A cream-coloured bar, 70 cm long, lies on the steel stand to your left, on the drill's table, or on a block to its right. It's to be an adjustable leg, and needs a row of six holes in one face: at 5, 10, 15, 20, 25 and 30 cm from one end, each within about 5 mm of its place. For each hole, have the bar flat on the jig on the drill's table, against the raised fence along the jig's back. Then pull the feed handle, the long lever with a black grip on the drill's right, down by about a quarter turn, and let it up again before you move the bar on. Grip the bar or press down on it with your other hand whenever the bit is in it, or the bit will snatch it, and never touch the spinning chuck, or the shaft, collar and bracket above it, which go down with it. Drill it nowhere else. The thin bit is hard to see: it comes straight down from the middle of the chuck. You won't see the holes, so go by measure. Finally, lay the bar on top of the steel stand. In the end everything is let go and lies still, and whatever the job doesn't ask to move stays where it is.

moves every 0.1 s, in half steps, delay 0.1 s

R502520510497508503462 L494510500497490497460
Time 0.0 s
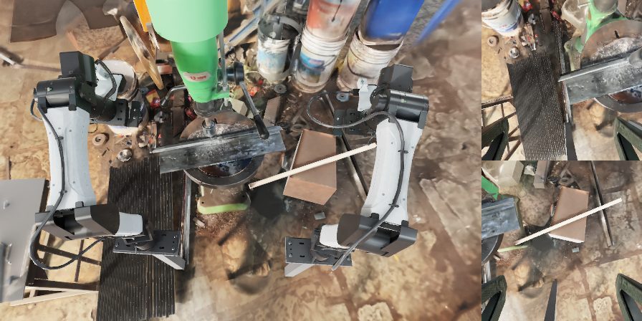C561 R574652361505588546600497495098 L415653369498590544600505494098

R507540519495514503462 L487520502495480493460
R513578537489528509481 L476538506491462486473
R515606547485538511500 L468546509486446483491
R516626551480544514500 L460554510484436478495
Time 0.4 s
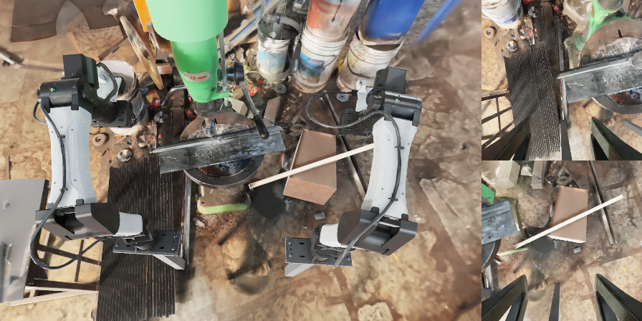C561 R576659366506589545599499489060 L414657369498592540600501503053

R518628550480548514500 L458558511484430478500
R518624550480552514500 L458556509484428478500
R518622550481552513500 L460556510484426478500
R516622551481552513500 L462558510484426478500
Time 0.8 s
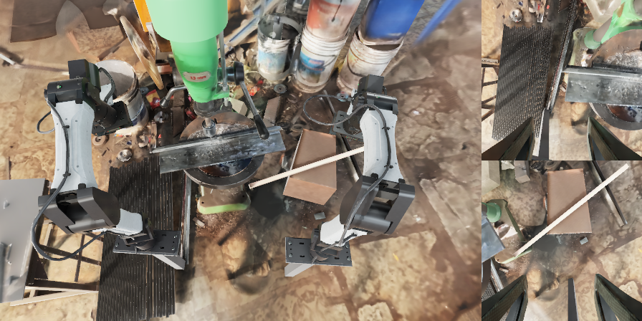C561 R579680376507594533594504467060 L408667371497596528594493534050

R518624550481552513500 L469562508484426478500
R515624550481552513500 L478564504484426478500
R515624550481552513500 L482564503483426480500
R515620553484552510500 L489568501483426480500
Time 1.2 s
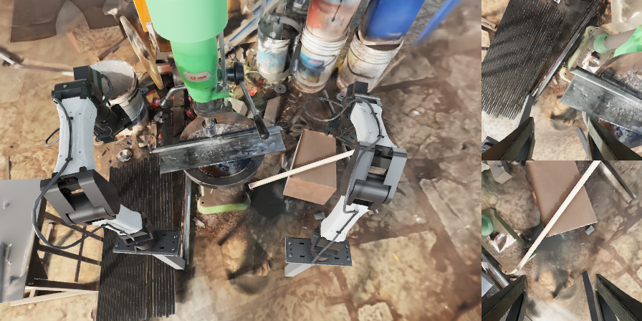C561 R582702385506598520583506444060 L404678371500599517576489564050

R519610561488550508500 L493570502484424481500
R520604565492546506500 L504574498483424480500
R519606564495544506500 L510574498483424480500
R518612555496540505500 L520578496481424479500
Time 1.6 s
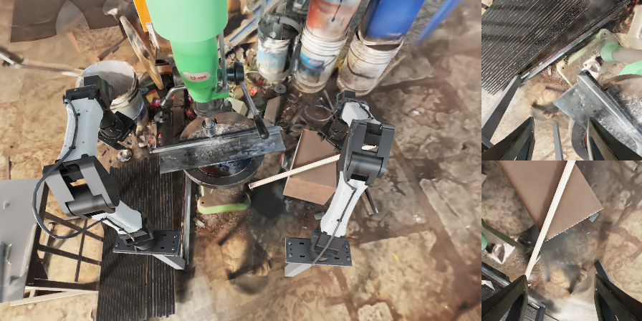C561 R584721391504600508570503428060 L404689371504600509552490585050

R515616550496536505500 L524578497483424477500
R513618543496532505500 L530580496483424477500
R513620543496528505500 L535578496483426477500
R513622540498528506500 L535568496484434478500
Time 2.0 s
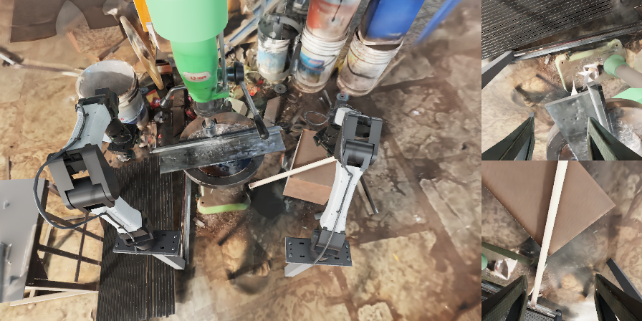C561 R586745398502600502555500417060 L406704370512599501514497599050

R513622540498526506500 L531556498486442480500
R513624537498526506500 L524540500489456485500
R513624540498526506500 L521530500492466488500
R511608536499524504500 L516516500495478490500
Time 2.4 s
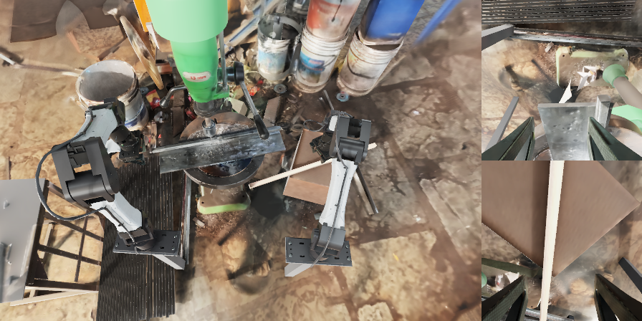C561 R587767403499600497546498411060 L409713369520598498488504599050

R511592530499522504500 L511508502497486495500
R509562523500516503500 L509504502498492496500
R509542523502514501500 L507504504
R507522514502510501500 L507504504
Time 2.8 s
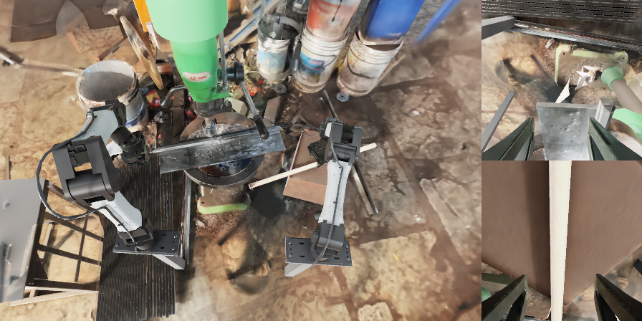C561 R588782407497600496538498408060 L410714368522597498482506598050

R506510511502506501500 L506504502
R505506507 L506502502
R505504507 L504502501
R505506504
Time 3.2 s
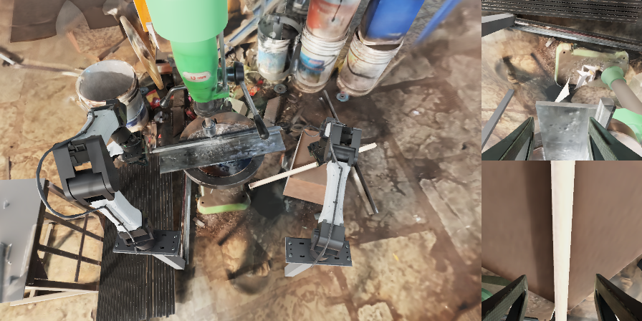C561 R588783408496600496536498407060 L411714369523597498480507598050

R505508504
R503506503
R503504500
hold
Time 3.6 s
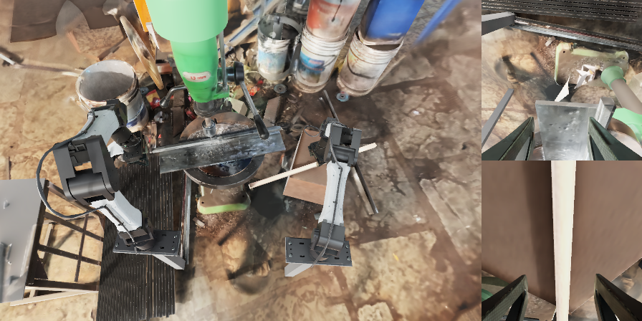C561 R589784408496600497535498406060 L411714369523597498480507598050

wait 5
R498528499
R500554497
R498564493498502499500
R499556492
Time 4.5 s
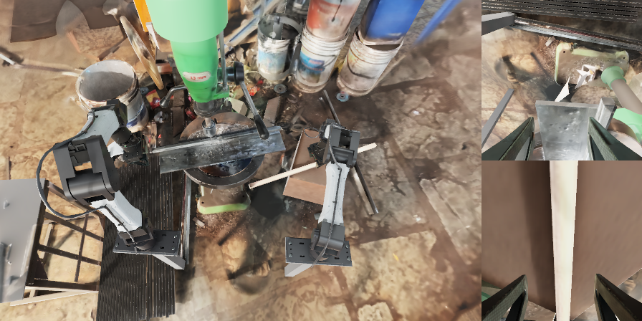C561 R589789408496600496535497406060 L411714369523597498480507598050

R503532503
R504514514
R504502517507500498500
R505500512
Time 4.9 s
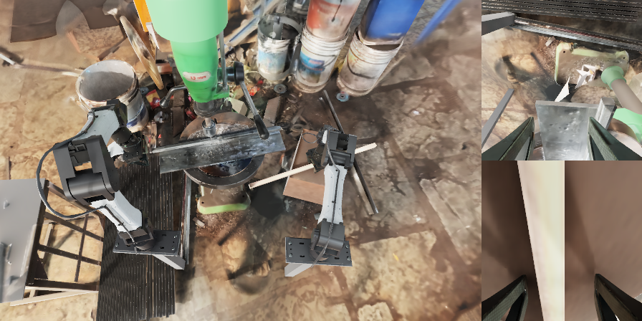C561 R588795406495600494534496406060 L411714369523597498480507598050

R503500508
R502500507
R502500507
R502500507
hold
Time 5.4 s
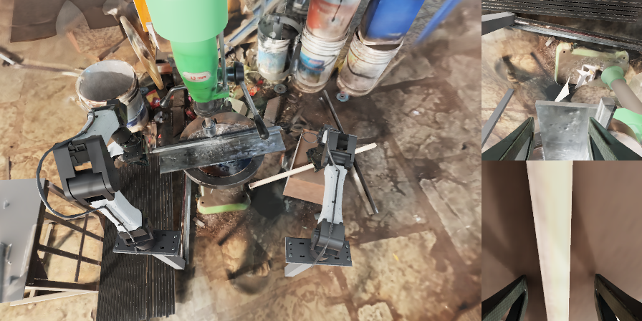C561 R589795407496600496534497406060 L411714369523597498480507598050

hold
hold
hold
hold
R500500500500500500460
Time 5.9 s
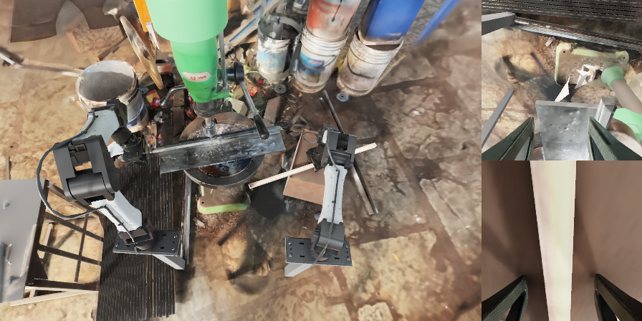C561 R589795407496600496534498406060 L411714369523597498480507598050

R500500500500500500460
R500500500500500500461
R500500500500500500479
R501500498498500499482
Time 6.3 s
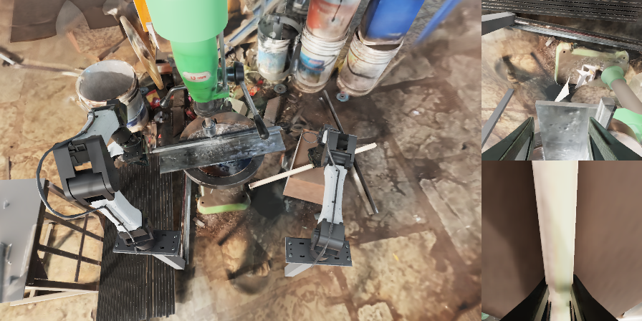C561 R589795408496600497534498406018 L411714369523597498480507598050

R501500498498500499482
R501500498498500499482
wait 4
R500482500
R500464500
R506430490
R513396482
R531372458
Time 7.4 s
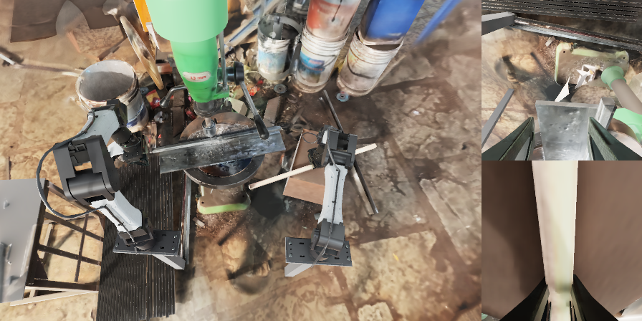C561 R588795404496600494534495406018 L411714369523597498480507598050

R553350461511500499490
R571334467520500499490
R583328474524498494490
R574316488528494492490
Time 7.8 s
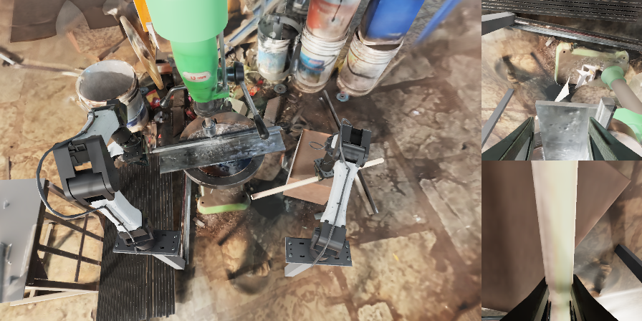C561 R593786385492598485531488406019 L411714369523597498480507598050

R559310490525492493490
R538302502522492493490
R521298513519492493490
R507298522519492493490
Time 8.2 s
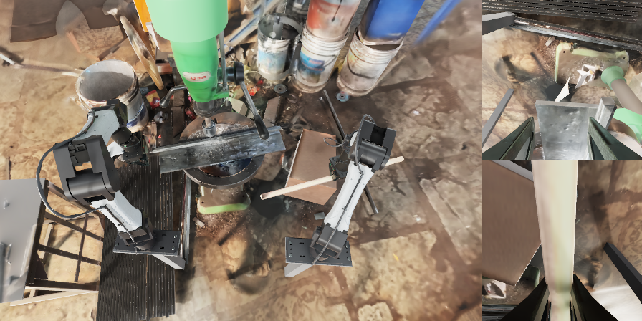C561 R601765377492599488530491405019 L411714369523597498480507598050

R502298528521494491490
R499298528521496491490
R495298530521496491490
R483300544525498490490
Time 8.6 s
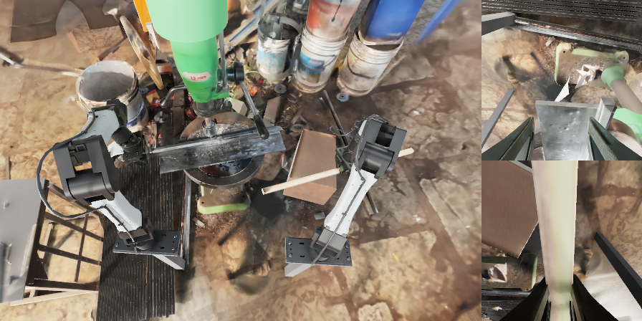C561 R600743374491598485531489406019 L411714369523597498480507598050

R472298560530500487490
R438320571530504487490
R410342576529508488490
R388382575526510491490
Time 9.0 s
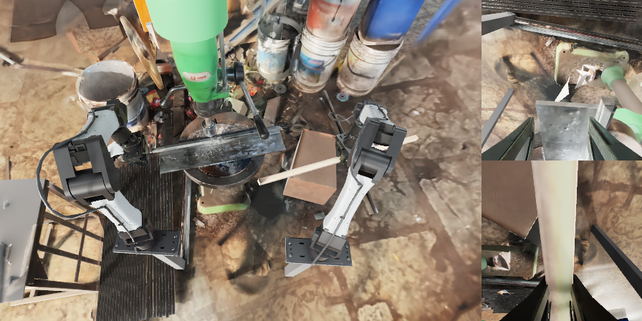C561 R592724379493599486533489406018 L411714369523597498480507598050

R374408568525514493490
R370420565524518494490
R370424565524520497490
R370432562523520498490
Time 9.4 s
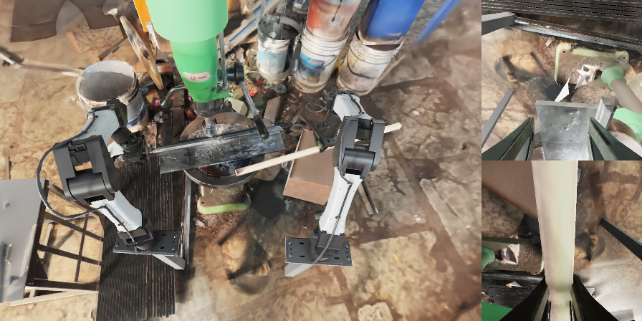C561 R572719387496599488532489406018 L411714369523597498480507598050

R368444555518520500490
R364462538514518502490
R360470524511516502490
R372468516513514503490
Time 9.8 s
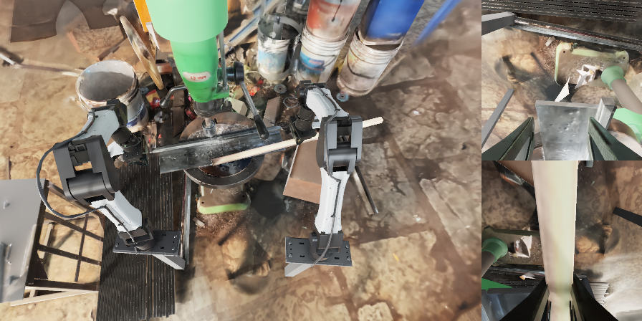C561 R550718392498600490527491404018 L411714369523597498480507598050

R385464514515512505490
R410458515517510504490
R428456519517510504490
R448454521517508504490
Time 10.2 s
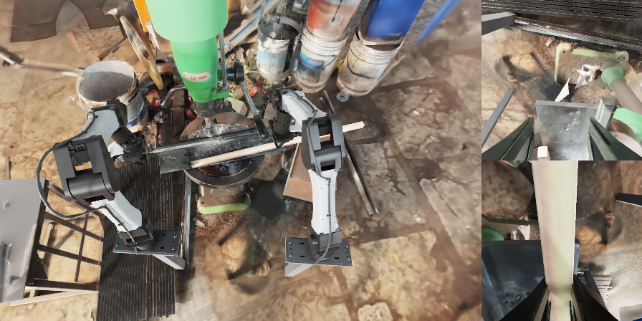C561 R532720390499599488525489404019 L411714369523597498480507598050

R462452523517508504490
R476452522517506504490
R483450522517504504490
R488450524517502504490
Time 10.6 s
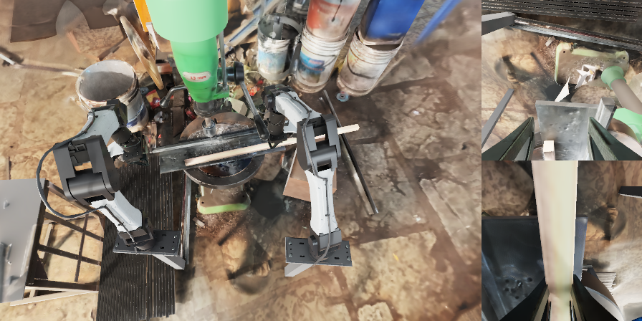C561 R528721390498599489523490403019 L411714369523597498480507598050

R489450522516502503490
R489450522516500503490
R488450524517500504490
R489454519516500503490
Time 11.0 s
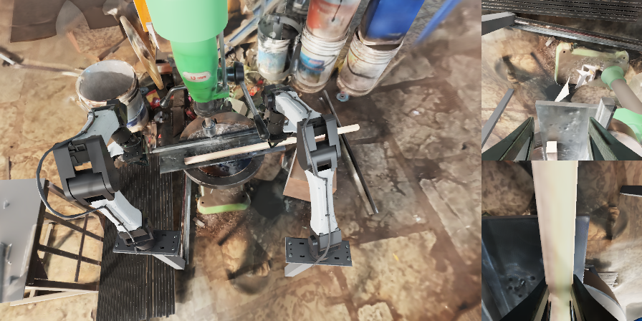C561 R528720391498599490522491403019 L411714369523597498480507598050

R492460512513500503490
R495462509510500504490
R498462509510500504490
R498466509510500504490
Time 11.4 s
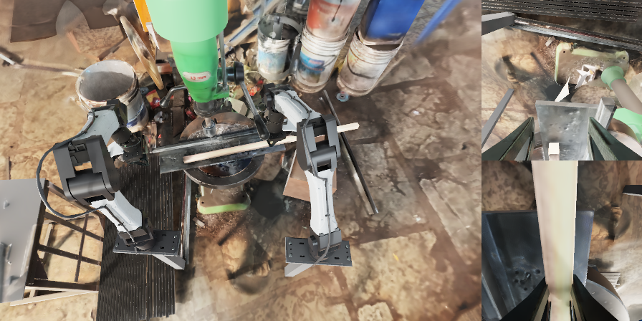C561 R527719392497600492522493403018 L411714369523597498480507598050

R499476507507500501490
R500492503
R501504498
R501510496
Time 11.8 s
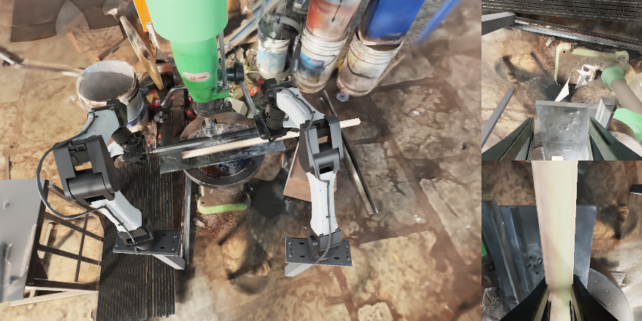C561 R526714394496600497522498402018 L411714369523597498480507598050

R501510496
R501510496
R501510496
R501510496
R501508496
R501508496
R501508496
R501518496
R501530496
R501540496
R504548490493500499490
R505546485491500498490
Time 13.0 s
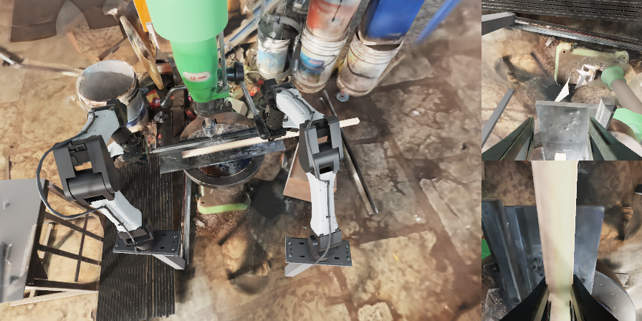C561 R526715395496600499522500402018 L411714369523597498480507598050

R505544485491500498490
R505540485491500498490
R505536485491500498490
R505534485491500498490
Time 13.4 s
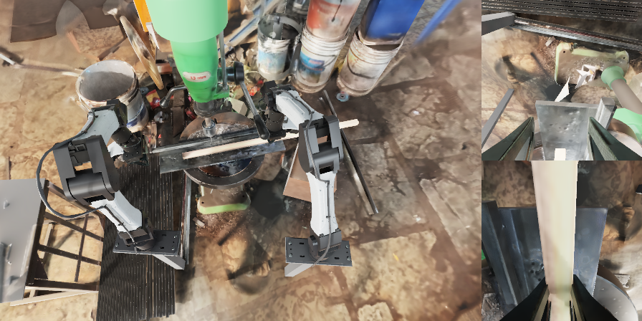C561 R526717395496600499522500402018 L411714369523597498480507598050

R503532487491500498490
R503532487491500498490
R503530487491500498490
R503530487491500498490
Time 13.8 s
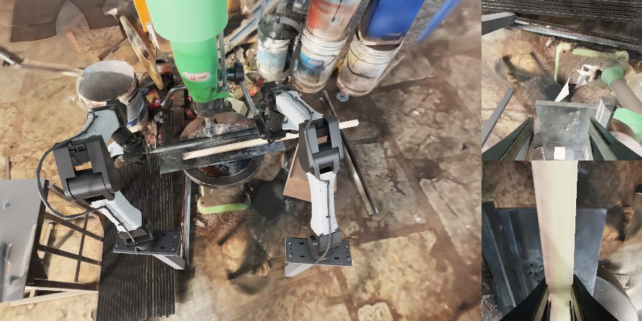C561 R526718394496600499522500402018 L411714369523597498480507598050

R504524490493500499490
R502514494
R498504499
hold
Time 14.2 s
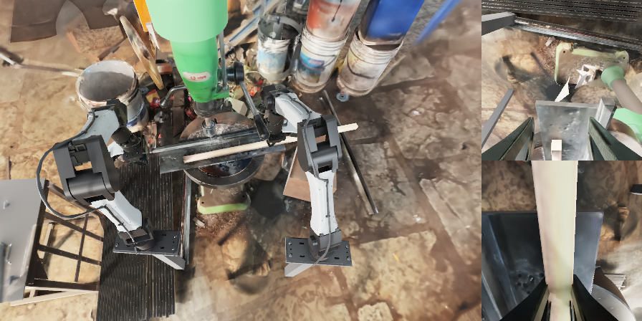C561 R526721393496600496522497402019 L411714369523597498480507598050

hold
R502500501500500500537
R502500501500500500537
R502500501500500500527
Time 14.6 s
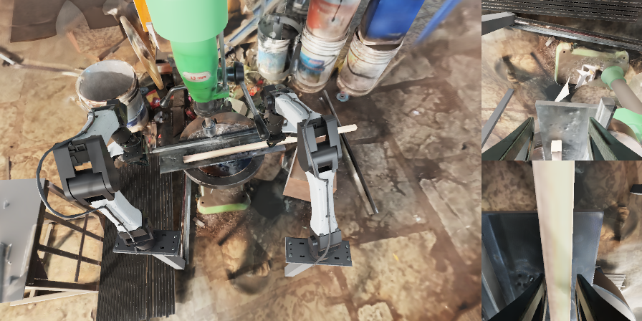C561 R526721393496600496522497402041 L411714369523597498480507598050

hold
hold
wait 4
R517488504501500496500
R534476506501500493500
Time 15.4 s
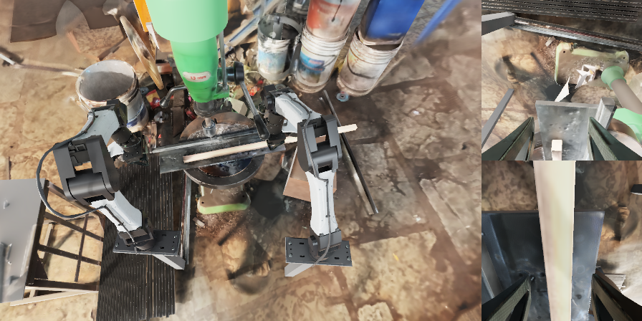C561 R526721393496600496522497402055 L411714369523597498480507598050

R571470516505500485500
R605470522506498481500
R628476529507498477500
R633480530507496474500
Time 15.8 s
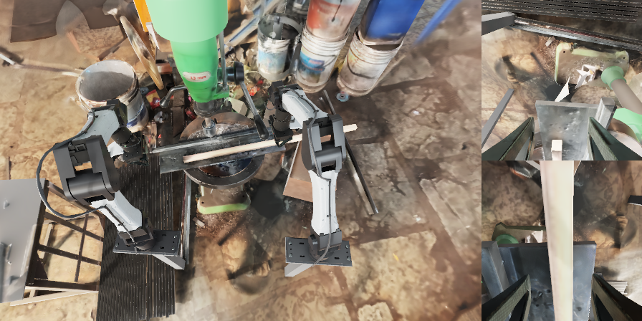C561 R537718396502600498520497402055 L411714369523597498480507598050

R631486526505494473500
R629490525505492473500
R632494525504492471500
R632496525504492471500
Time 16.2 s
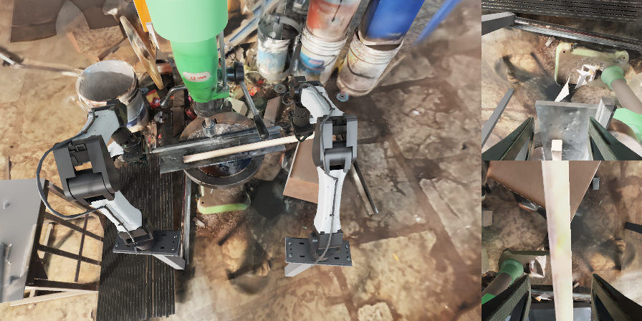C561 R558716400515599501518498402055 L411714369523597498480507598050

R632500527504492471500
R631506526499492470500
R632512525496492470500
R631524523495492472500
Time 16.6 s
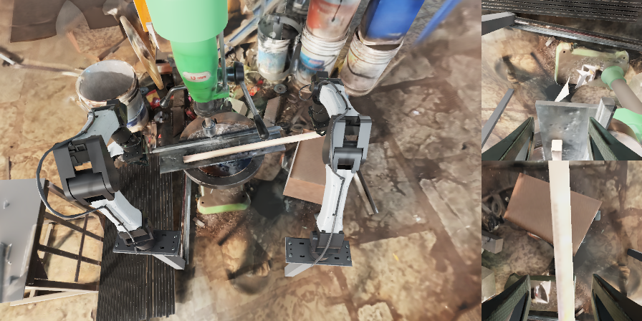C561 R579712406528596507518502402055 L411714369523597498480507598050

R613542513491492477500
R594550507490494481500
R565556504488494487500
R546560502488494492500
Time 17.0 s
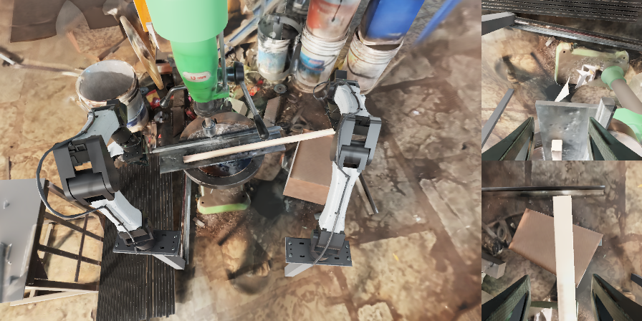C561 R597713410538592510519503402055 L411714369523597498480507598050

R530556499488494495500
R522552496489496498500
R514542493490496499500
R509538492491498498500
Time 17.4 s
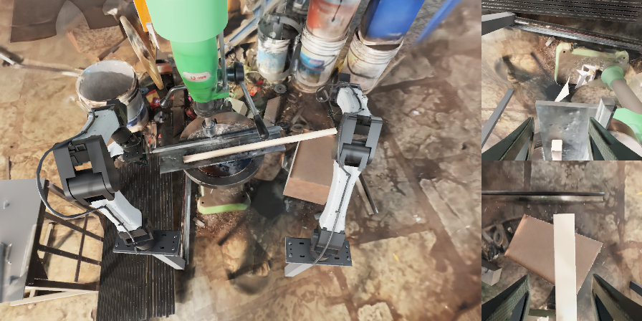C561 R601717411540591509521501402055 L411714369523597498480507598050

R507534492493498499500
R505536491490498499500
R505536488489498501500
R503536487489498501500
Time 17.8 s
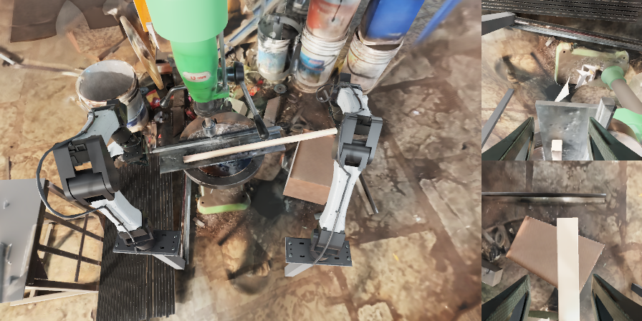C561 R601717412540591510521502402055 L411714369523597498480507598050

R505532488492500501500
R504520490494500500500
R502512491
R500510494
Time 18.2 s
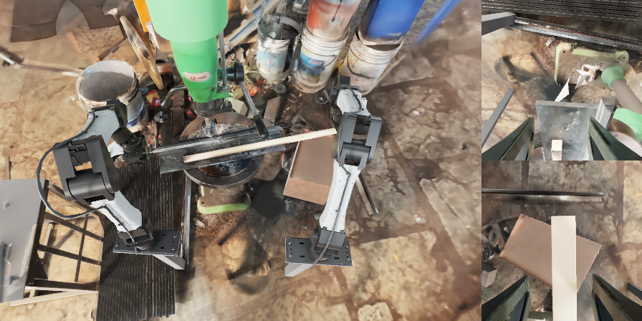C561 R602720411540591508522499402055 L411714369523597498480507598050

R500510494
R497510495
R498508496
R498504499
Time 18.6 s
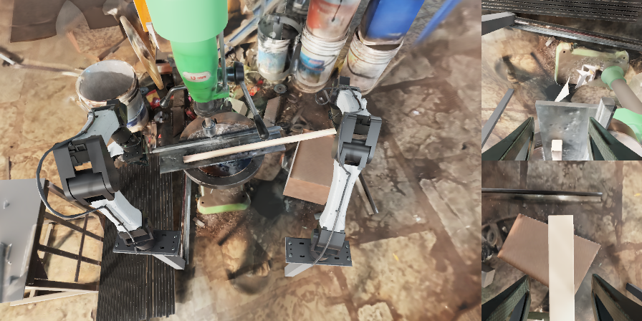C561 R602721410540591507522498402055 L411714369523597498480507598050

hold
hold
hold
R500500500500500500460
R500500500500500500460
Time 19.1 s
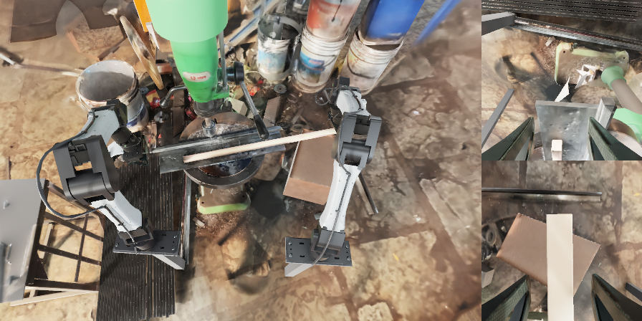C561 R602722410540591507522498402045 L411714369523597498480507598050

R500500500500500500465
R498500499500500500482
R498500499500500500482
R498500499500500500482
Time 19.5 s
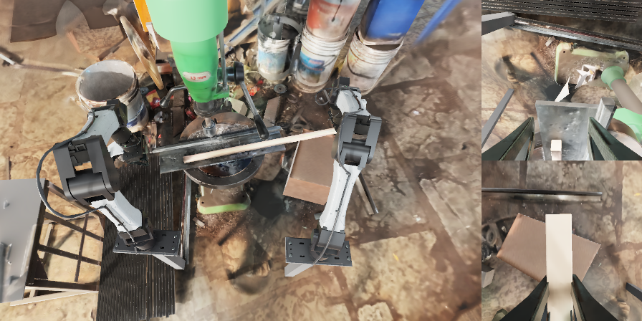C561 R602722410540591507522498402019 L411714369523597498480507598050

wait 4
R491488495
R481474494
R455468488
R427462487
R390462487
R365462491506496502490
R353462492507496504490
